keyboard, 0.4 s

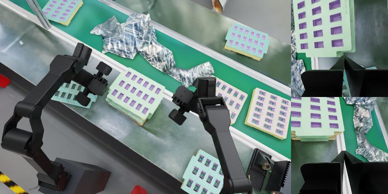R 156 709 293, -30 78 54, 60 -29 75, 0. L -166 736 341, 42 91 5, -56 30 -77, 0. Camera 855, 2 92 39, 100 -2 0

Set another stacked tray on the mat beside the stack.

R> a36 f25 w20 q3
